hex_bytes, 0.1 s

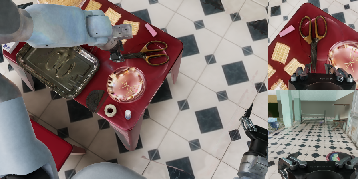R 432 1052 235, 40 24 88, 91 -2 -41, 103. L -42 1149 461, 23 97 11, 8 9 -99, 38. Camera 1210, 0 96 27, 100 0 0

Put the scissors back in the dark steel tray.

80080080080080080000084E7DF8157E27FF7DAA19
